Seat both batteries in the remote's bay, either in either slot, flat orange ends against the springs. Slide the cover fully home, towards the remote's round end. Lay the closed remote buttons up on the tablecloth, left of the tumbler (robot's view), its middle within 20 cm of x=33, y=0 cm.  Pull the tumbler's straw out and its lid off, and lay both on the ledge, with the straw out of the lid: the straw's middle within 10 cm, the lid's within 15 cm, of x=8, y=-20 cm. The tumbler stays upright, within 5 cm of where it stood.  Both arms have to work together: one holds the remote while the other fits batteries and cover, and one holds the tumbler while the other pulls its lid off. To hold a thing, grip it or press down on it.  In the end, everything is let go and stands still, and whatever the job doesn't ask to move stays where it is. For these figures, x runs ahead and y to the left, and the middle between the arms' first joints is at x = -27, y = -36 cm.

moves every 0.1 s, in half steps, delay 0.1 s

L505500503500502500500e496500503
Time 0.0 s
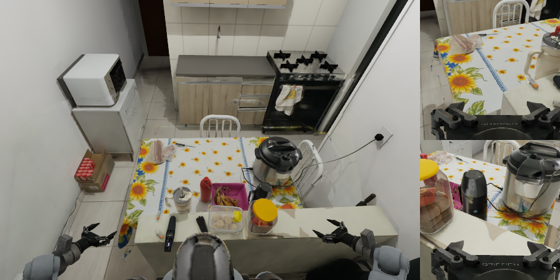C546 R640755349459561567585501552103e624727226 L381753342532557576593498463101e388723205

L517498516502508502500e486502512
L536496535507516505500e470506529
L552492548509524507500e456508543
L572488560510532511500e445508561
L589486567512540512500e435504577
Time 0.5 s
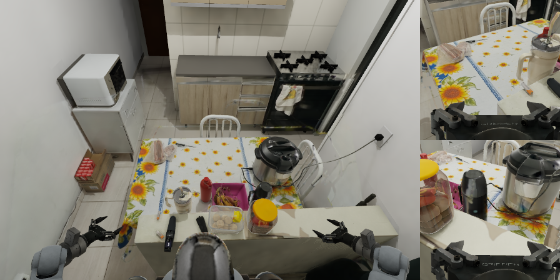C546 R640755349459561567585501552103e624727226 L391752352541554573585505448101e380723214

L606484568514546514500e431498590
L617482565517550518500e431492602
L628482557520554521500e435482613
L637484545518558525500e439470625
L641488533518562527500e446456636
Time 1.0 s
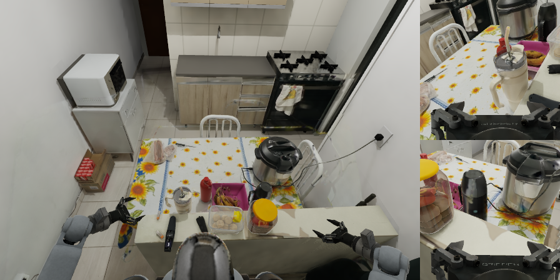C546 R640755349459561567585501552103e624727226 L422746370563553557550529418101e364719241

L641492518519564531500e457442640
L630502504520564535500e471426640
L618508492520564537500e487412636
L600520480516564540500e502402631
L581528473515562544500e519390622
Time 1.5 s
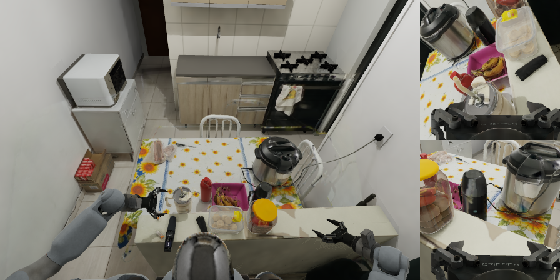C546 R640755349459561567585501552103e624727226 L458745373569568527483550415101e359699276

L553534474515558546500e533380606
L534538470513556546500e547380594
L508540474512552549500e559380578
L489536480510548549500e568382562
L471532484509544547500e574390547
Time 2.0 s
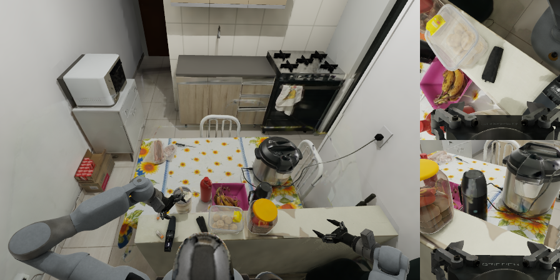C546 R640755349459561567585501552103e624727226 L468754366542591507426538445101e370670299

L458524490507538545500e576400533
L451516496507532543500e574412523
L448510502506526540500e571424513
L452504502503522534500e564438508
L458500503502516526500e551452504
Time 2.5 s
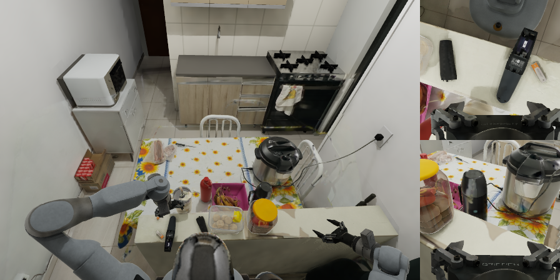C546 R640755349459561567585501552103e624727226 L459758364508600505405509471101e387648306

L466498505501510520500e538466500
L480498503502506512500e522480501
L490498504e508492499
hold
hold
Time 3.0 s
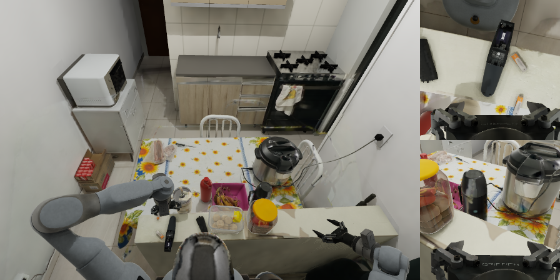C546 R640755349459561567585501552103e624727226 L455758364498600506403500476101e394642307

hold
hold
L525506502497498496460
L549512502497496494460
L592520506494492485463
L623528507492488477482
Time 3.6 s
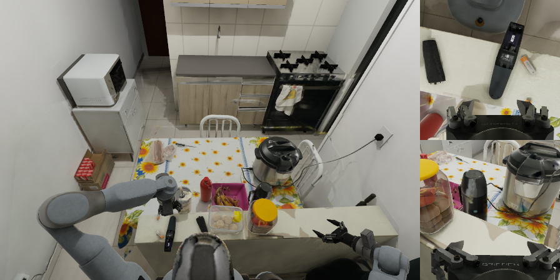C546 R640755349459561567585501552103e624727226 L465760365504600503404505473061e399643313

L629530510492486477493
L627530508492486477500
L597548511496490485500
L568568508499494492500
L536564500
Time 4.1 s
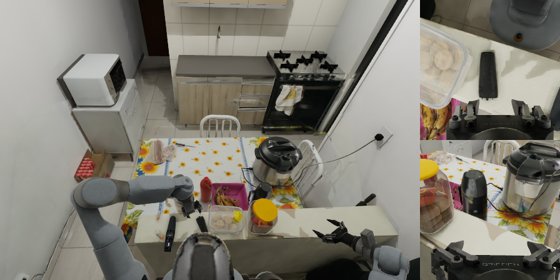C546 R640755349459561567585501552103e624727226 L492772368520598500409519463055e410648328

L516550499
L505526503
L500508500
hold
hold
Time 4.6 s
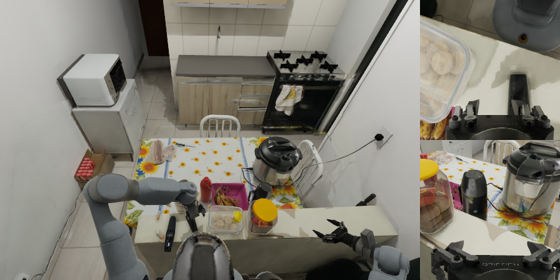C546 R640755349459561567585501552103e624727226 L494778367520598500409519463055e415651333

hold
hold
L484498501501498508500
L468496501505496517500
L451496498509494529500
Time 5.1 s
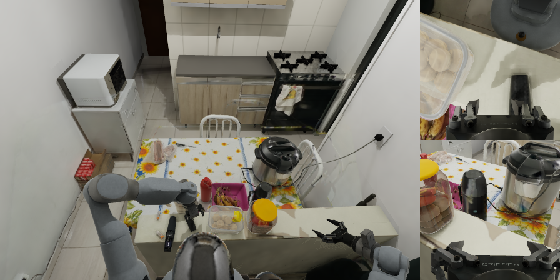C546 R640755349459561567585501552103e624727226 L491777368514599502409514461055e416650333

L443496495510492535500
L458506492504496524500e521498507
L473516494502498512500e494518515
L487514496
L499506494
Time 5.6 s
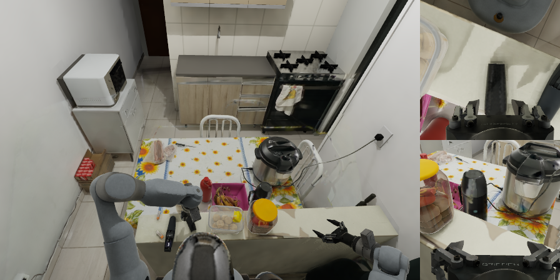C546 R640755349459561567585501552103e624727226 L482779368496600508409500458055e421648333

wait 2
L500504498
L500508498498502500500
L500510498
L500510500e483520511
L500510500500502500500e480524511
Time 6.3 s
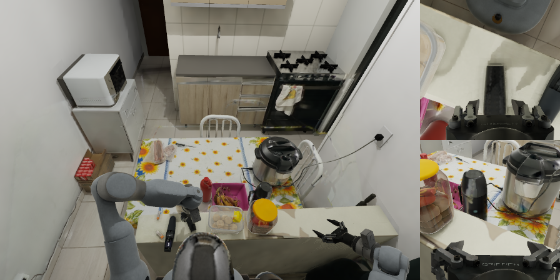C546 R640755349459561567585501552103e624727226 L482781367496600507409499459055e421650334

L502510500
L500508500
L500508500
L500510500
L500510500e487518508
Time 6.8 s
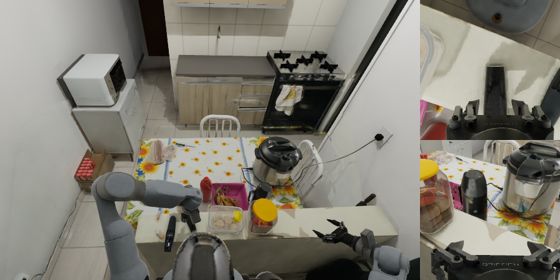C546 R640755349459561567585501552103e624727226 L483783367496600507409500460055e419653337

L500510500e485520508
L500510500
L500510500
L500506502
hold
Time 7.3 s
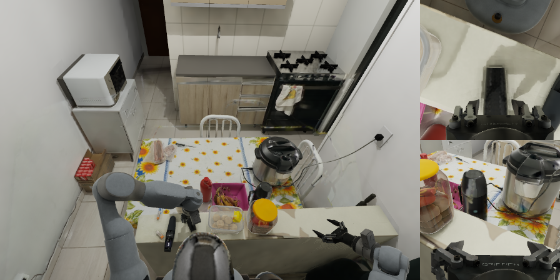C546 R640755349459561567585501552103e624727226 L483785367496600507409499460055e418656338

hold
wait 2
L500502500500502500469
L500502500500502500469
L500500498500500498479
L500500498500500500484
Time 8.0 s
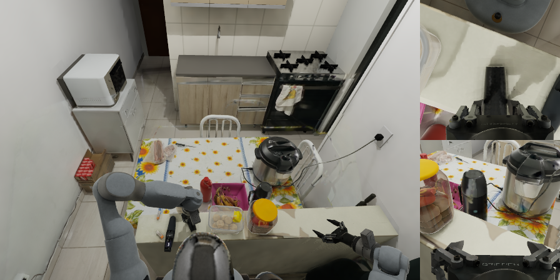C546 R640755349459561567585501552103e624727226 L483785367497600507408500460040e418655338

L498500498500500500484
L500500498500500500484
L499476492
L500450486
L481434481500508500490
L457434472500514500490
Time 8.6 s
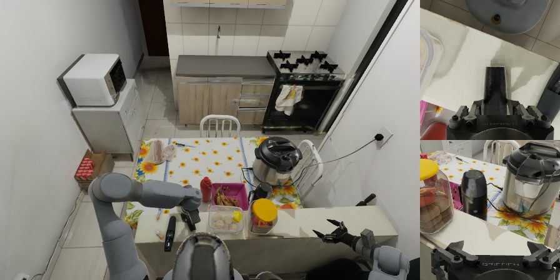C546 R640755349459561567585501552103e624727226 L481777365497600507407499462040e411653331

L412458467502538500490
L379482464500562500490
L358496460496576499490
L355498468498586498490
L355504480498582498490
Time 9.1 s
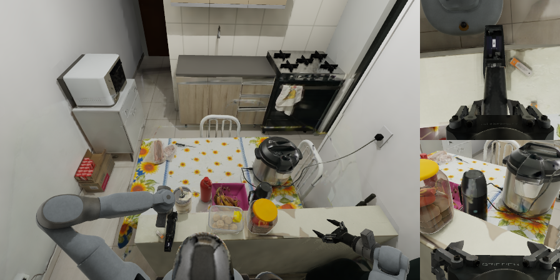C546 R640755349459561567585501552103e624727226 L449771357501600508402499521040e386652308

L363508491498576498490
L362516495498560502490e542410422
L354528486495554505490e512458437
L390552481493534505490e507484483
L434570482492516503490e512496526
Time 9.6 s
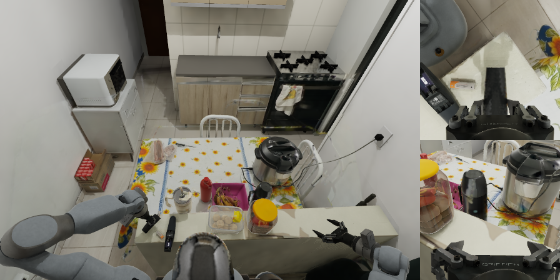C546 R640755349459561567585501552103e624727226 L426777356505600508421499561040e380648292

L478556489
L498532500
L501514504e524484523
L503504504e525480514
hold
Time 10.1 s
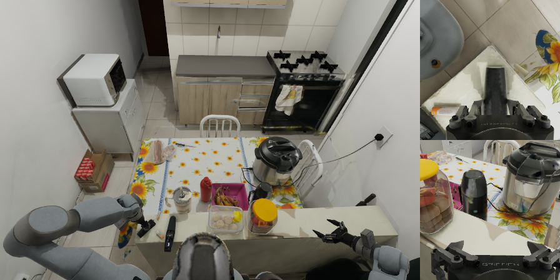C546 R640755349459561567585501552103e624727226 L423785355504600506422500562040e383647297

hold
hold
hold
L500500500500500498522
L500500500500500500523
L498498502502500500518
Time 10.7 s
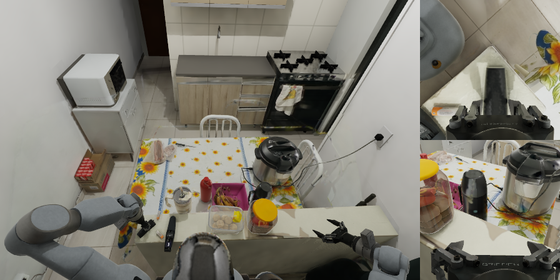C546 R640755349459561567585501552103e624727226 L423785355505600506421500562057e384647298

L502498500502500500505
hold
hold
hold
L500478502
L500458502
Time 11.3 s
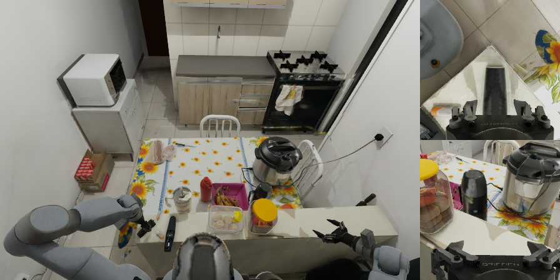C546 R640755349459561567585501552103e624727226 L423784355505600506421500562061e386644297

L518448497500488500500e560438484
L537448490500474500500e584424491
L566466482502460502500
L595488475502448500500
L608496465500448500500e607454536
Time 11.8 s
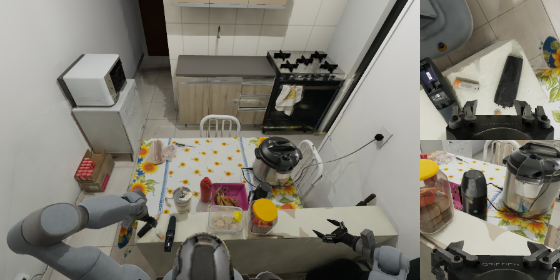C546 R640755349459561567585501552103e624727226 L437773354504599509406501534061e402632296

L606496465502450502500e612458533
L582504471501464504500
L563510474500476502500
L533522489500488500500e502516538
L509534493e475530544
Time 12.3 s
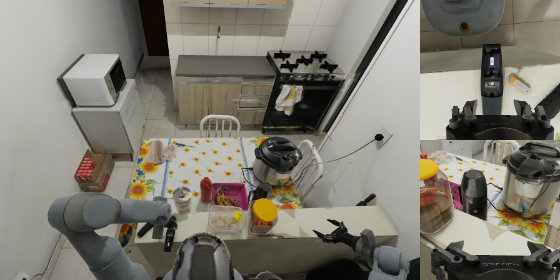C546 R640755349459561567585501552103e624727226 L457775349500599511400500503061e420627303

L503522495
L502506498
hold
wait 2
L500506500
L500510500500500502500
